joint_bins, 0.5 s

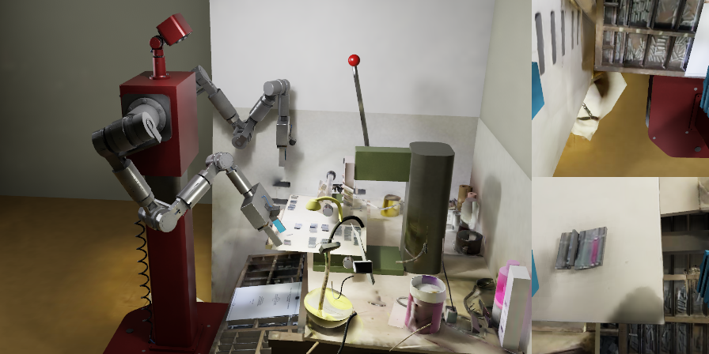R joints 112 -108 44 94 -19 -97 -133, 398 -144 44, 56 5 -83, -6 -99 -9, 74. L joints -123 -78 110 -115 -34 139 -39, 368 385 120, -1 -1 -100, 1 -100 1, 74. Camera 522 -1776 837, -10 93 -34, 99 10 0

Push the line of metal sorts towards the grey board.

189 117 114 73 178 95 170 255 128 128 128 128 128 128 128 255
